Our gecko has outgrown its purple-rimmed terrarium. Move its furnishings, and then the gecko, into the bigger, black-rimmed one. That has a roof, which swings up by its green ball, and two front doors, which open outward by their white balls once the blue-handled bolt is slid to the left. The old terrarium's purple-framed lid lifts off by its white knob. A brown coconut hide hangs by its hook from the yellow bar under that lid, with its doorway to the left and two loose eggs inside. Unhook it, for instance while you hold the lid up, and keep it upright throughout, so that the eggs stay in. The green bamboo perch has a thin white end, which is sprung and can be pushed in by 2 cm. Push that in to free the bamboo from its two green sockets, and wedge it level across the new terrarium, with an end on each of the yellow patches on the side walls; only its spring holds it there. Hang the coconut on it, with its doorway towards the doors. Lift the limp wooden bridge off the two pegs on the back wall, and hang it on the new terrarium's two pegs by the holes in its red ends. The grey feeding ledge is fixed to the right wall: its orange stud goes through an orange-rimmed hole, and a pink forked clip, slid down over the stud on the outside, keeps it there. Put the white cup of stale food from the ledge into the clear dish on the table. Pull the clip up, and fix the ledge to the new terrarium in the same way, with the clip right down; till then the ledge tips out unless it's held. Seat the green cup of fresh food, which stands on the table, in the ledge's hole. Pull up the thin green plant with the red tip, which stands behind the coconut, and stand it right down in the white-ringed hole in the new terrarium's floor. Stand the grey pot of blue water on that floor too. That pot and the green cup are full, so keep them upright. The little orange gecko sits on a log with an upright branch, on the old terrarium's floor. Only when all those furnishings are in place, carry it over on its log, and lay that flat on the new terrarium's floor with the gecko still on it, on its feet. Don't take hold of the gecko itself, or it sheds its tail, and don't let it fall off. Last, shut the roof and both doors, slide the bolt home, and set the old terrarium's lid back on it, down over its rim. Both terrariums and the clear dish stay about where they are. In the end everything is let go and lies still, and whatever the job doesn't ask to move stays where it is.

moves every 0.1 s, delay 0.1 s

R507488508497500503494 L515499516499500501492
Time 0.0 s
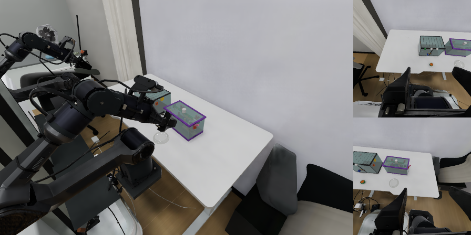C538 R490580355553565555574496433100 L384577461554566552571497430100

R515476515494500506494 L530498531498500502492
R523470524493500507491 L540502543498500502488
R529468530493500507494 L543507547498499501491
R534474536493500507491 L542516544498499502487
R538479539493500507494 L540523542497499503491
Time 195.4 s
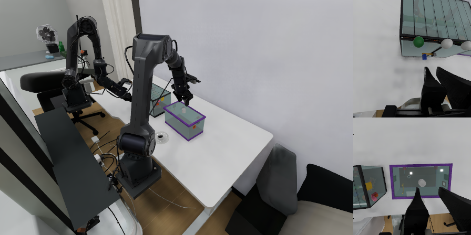C538 R511619436517597515563501422047 L431639472553579530568481429022

done
